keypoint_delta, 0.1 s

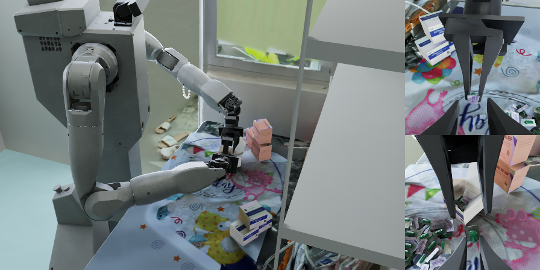R 104 1172 1534, 22 45 87, 97 1 -25, 12. L 109 1147 1568, -10 43 -90, -99 1 12, 28. Camera 1311, 0 56 83, 100 0 0

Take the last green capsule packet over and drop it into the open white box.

R500500500512500497489500503 L501502492493499501502498499
